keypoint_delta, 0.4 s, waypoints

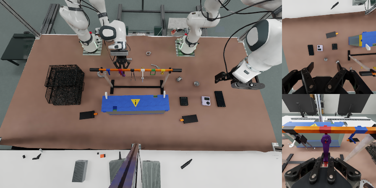R -144 812 448, 1 65 -76, -100 1 0, 18. L 493 621 277, 4 100 3, -99 4 10, 87. Camera 1050, 0 95 31, 100 0 0

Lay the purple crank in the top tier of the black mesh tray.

R502498502479509508516508508
